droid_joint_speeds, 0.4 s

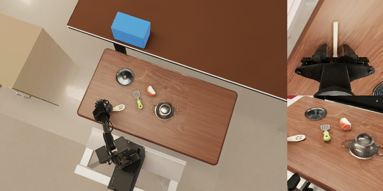R joints 46 8 36 3 47 99, 184 190 18, 1 0 -100, 83 55 1, 29. Camera 115 -35 1076, 19 7 -98, 32 -95 0

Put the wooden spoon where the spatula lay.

[0.01, -0.02, 0.06, 0.00, -0.12, 0.00, 0.68]
